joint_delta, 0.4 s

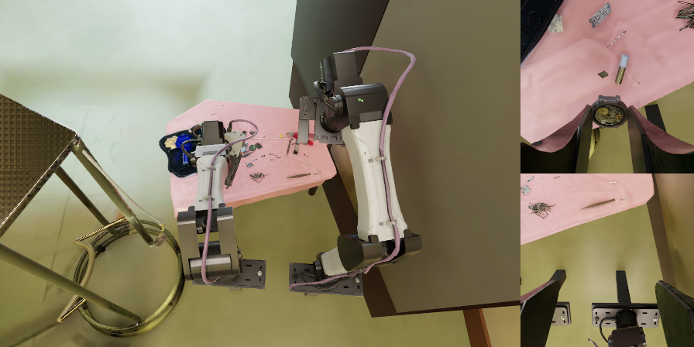R joints 13 86 110 -87 6 12, 275 -85 302, 48 1 -88, 1 -100 -1, 87. L joints 10 78 50 -40 6 26, 267 186 71, 39 -3 -92, -28 -96 -8, 32. Camera -136 42 906, 46 3 -89, 7 -100 0

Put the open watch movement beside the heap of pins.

L366562580492456314468
